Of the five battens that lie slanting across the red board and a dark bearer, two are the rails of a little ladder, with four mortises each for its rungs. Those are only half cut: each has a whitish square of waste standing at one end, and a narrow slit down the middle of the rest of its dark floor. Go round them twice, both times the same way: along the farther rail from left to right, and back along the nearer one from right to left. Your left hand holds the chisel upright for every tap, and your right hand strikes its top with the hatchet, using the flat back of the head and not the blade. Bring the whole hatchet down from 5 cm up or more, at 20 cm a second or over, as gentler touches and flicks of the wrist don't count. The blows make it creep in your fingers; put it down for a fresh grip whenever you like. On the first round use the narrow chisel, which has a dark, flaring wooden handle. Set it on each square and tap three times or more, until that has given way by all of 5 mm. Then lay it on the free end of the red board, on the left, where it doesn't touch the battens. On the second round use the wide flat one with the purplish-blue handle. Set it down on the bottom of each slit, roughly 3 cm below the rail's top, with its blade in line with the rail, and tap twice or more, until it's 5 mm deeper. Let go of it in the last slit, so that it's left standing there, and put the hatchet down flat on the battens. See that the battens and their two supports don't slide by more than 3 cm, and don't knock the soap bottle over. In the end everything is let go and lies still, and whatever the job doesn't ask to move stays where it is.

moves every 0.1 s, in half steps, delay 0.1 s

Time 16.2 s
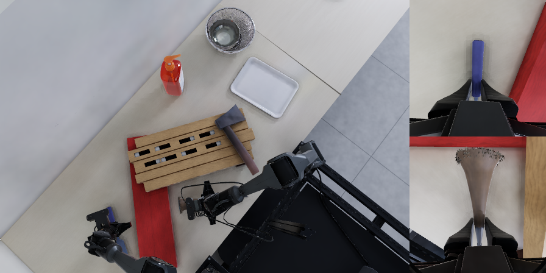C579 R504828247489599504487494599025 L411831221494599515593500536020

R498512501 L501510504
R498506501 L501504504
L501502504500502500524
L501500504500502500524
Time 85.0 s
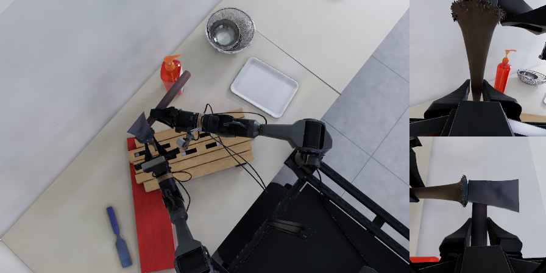C579 R459742314401504517496400502034 L452775301460505591592503540026

R514356500503500537490
R522332500501500545490
R523334502498500547490
R523338502498500547490
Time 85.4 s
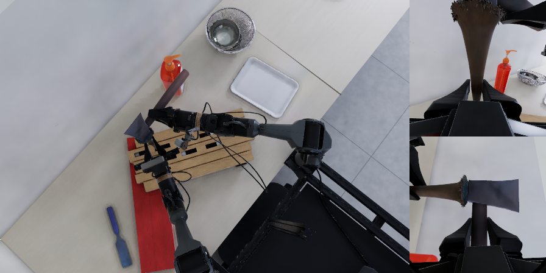C579 R458741314402508516492400499034 L452775301460505591591502540026

R526340502497500550490
R526340502496500551490
R526340502496500551490
R526340502496500551490
R526346502496500548490
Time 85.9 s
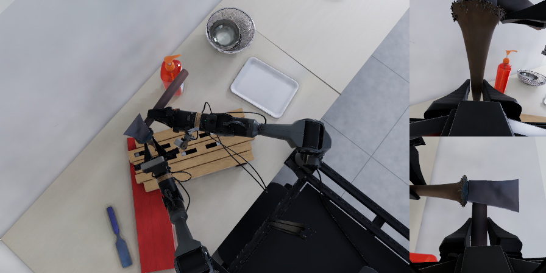C579 R458741314402508516491400498034 L451775301459505591591501541026

R526352502496500548490
R524360500495500547490
R523372499497500543490
R523392499500500539490
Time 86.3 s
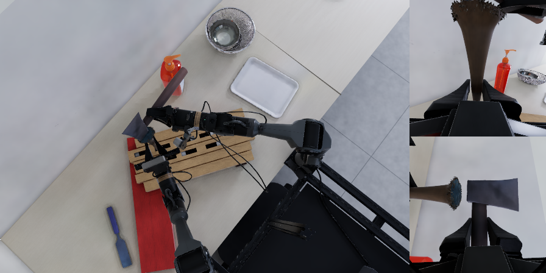C579 R457736314401504516496400500033 L452775302460505591592503540026

R519418499501500531490
R512450499500500522490
R504480502499500510490
R498502504
